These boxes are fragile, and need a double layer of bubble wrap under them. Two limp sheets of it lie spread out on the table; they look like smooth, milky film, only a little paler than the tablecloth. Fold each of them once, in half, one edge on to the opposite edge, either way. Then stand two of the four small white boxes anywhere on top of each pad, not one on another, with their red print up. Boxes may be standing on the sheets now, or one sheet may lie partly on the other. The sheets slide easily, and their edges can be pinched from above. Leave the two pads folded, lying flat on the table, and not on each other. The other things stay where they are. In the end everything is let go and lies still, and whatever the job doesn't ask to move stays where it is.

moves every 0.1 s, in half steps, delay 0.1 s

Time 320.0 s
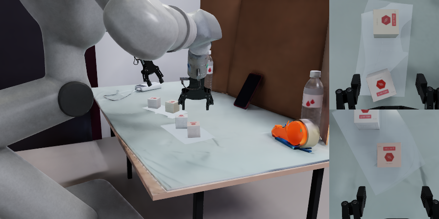C517 R524572499503587550600500495069e493503395 L489573596539587468436501424069e389500599

R497492489 L470488521
R498498496 L478490518
L489494506
L496496502
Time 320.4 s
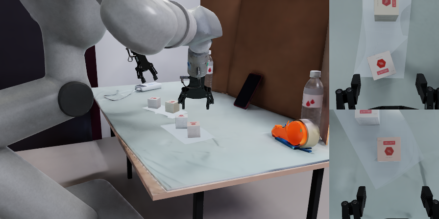C517 R524571497503587550600500495069e493501392 L484571600539587469436501423069e384497600

hold
hold
hold
hold
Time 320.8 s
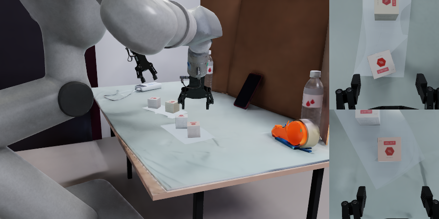C517 R524571497503587550600500495069e493501392 L484571600539587469436501423069e384497600

hold
hold
hold
hold
